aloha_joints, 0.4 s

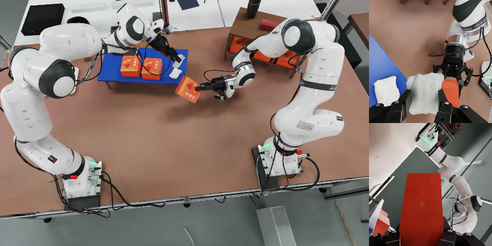R joints -11 41 28 -132 87 96 57, 346 -115 174, -22 95 20, -65 -30 70, 50. L joints -40 23 -1 -98 -48 127 35, 467 -31 277, -20 -62 -76, -67 -48 57, 42. Camera -320 -10 1136, 43 -3 -90, -10 -99 -2
[-0.703, 0.403, -0.015, -1.708, -0.837, 2.222, 0.607, 0.47, -0.196, 0.714, 0.495, -2.299, 1.517, 1.684, 0.998, 0.56]

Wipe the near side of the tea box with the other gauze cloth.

[-0.867, 0.644, 0.171, -1.303, -0.284, 2.037, 0.059, 0.02, -0.398, 0.558, 0.429, -2.501, 1.647, 1.650, 1.015, 0.12]
